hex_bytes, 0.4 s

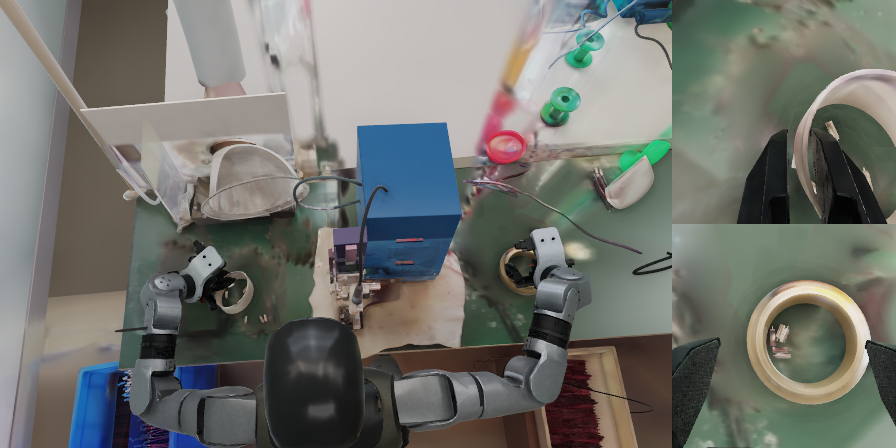R 372 969 266, -6 87 49, 99 -2 15, 81. L -240 1008 252, 55 76 34, 62 -10 -78, 11. Camera 1050, -2 94 34, 100 2 0

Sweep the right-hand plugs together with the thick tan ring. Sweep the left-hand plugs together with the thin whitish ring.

7F88137F47FA7F78050017C17EE85B800800800FFF
